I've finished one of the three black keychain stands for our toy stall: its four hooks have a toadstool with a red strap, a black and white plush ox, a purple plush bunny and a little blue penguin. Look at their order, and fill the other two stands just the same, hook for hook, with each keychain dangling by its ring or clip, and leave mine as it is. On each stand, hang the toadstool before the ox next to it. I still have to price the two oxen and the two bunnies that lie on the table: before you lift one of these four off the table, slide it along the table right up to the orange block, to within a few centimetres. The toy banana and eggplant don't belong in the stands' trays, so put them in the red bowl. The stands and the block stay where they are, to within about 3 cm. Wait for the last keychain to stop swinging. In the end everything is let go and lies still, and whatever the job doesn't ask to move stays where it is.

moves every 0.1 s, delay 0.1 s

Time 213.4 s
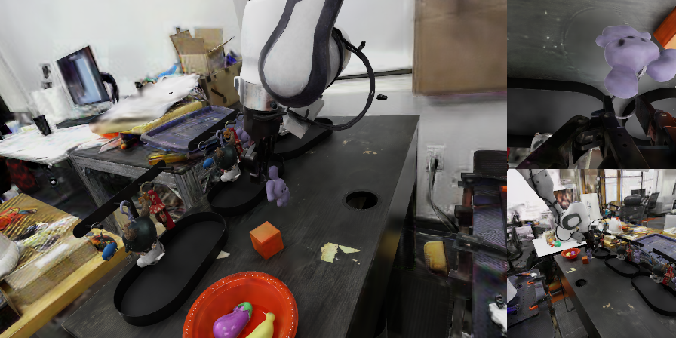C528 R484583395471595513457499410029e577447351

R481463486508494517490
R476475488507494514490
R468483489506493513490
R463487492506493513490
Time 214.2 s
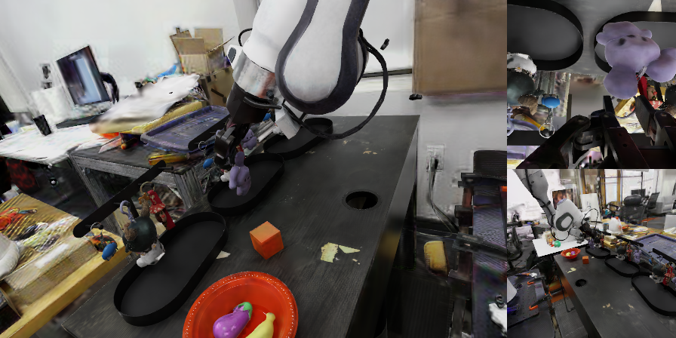C528 R469567390443579522463499407029e579445349

R452501503505494510490
R457502505503496507490
R466499506502497505490
R471500505502497504490
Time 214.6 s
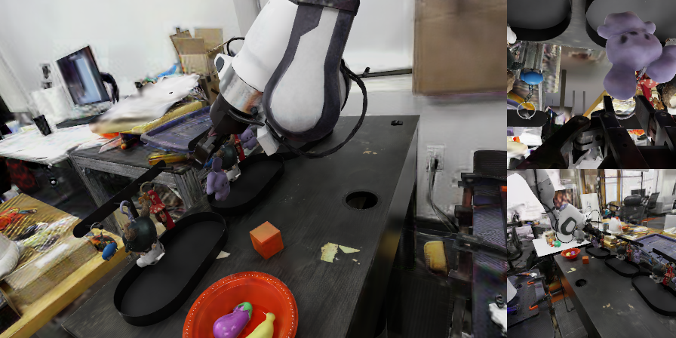C528 R457566390433570524466500406029e571452352

R476501505502497503490
R478501504502497503490
R481502504502497503490
R482502504502497503490
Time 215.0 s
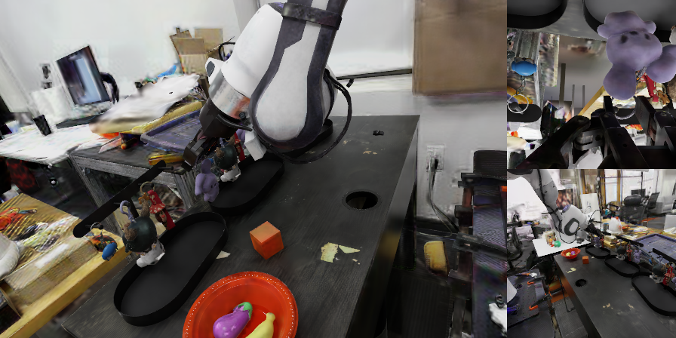C528 R450566392430567525466500406029e567455353

R484502503501497502490
R484501503501497502490
R484501503501497502490
R487500502501497502490
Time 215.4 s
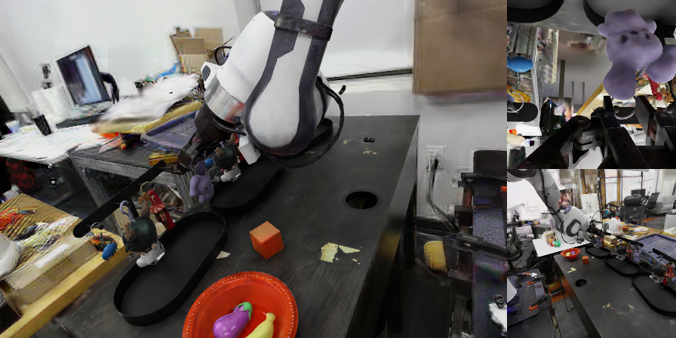C528 R447567393429566526466500406029e565458354

R490500501501497502490
R493499500501497501490
R494499500
R495498499
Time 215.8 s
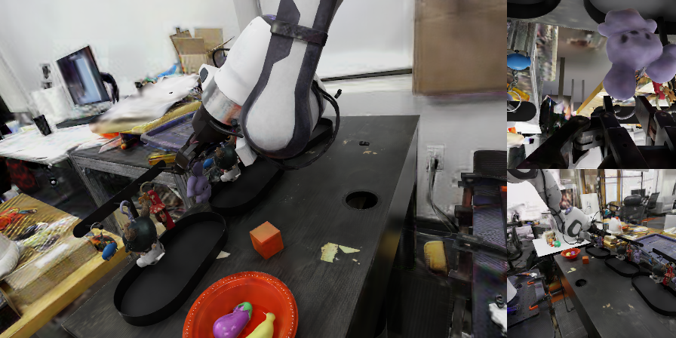C528 R445568394428565526466500406029e564459354

R495498499
R496499500
R498500500
hold
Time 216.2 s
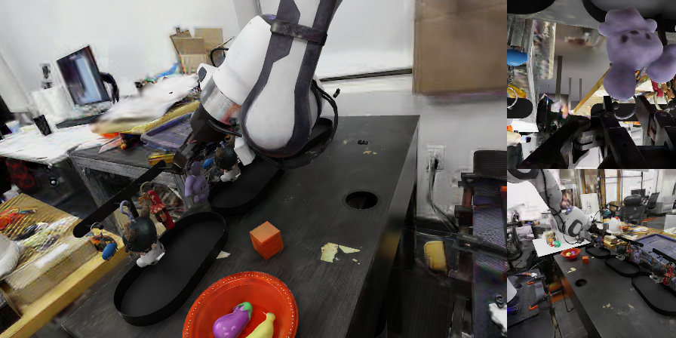C528 R444567393428564525468500405029e564459355

hold
hold
hold
hold
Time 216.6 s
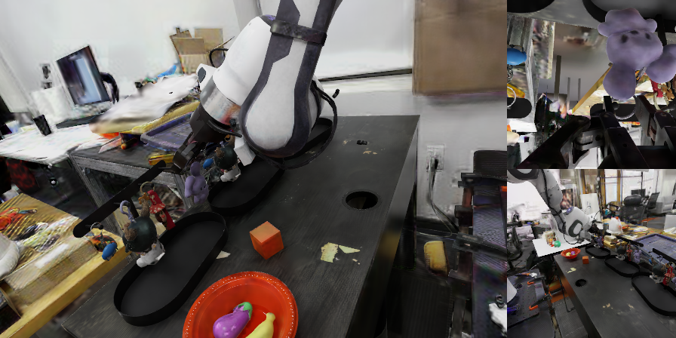C528 R444567393427564524468500405029e564460356

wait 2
R496502502
R492503503
R488505504
R487506505
R489506504
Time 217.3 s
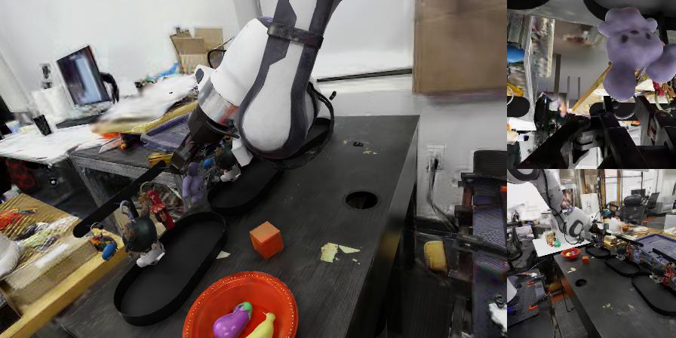C528 R442567394427564524469500405029e563461356

R490506504
R491505505
R491504505
R491504505
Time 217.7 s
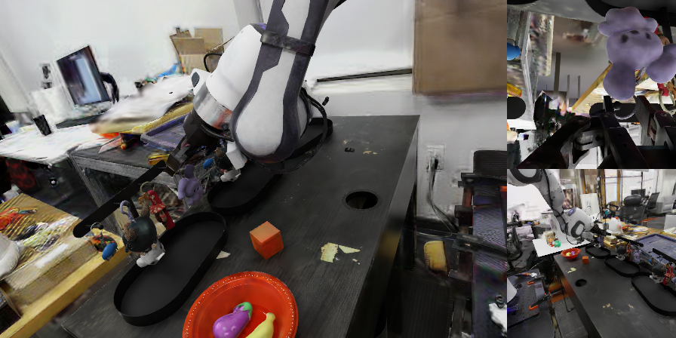C528 R440568395427563524469500405029e561463356

R491504505
R492505505
R494504504
R497504503
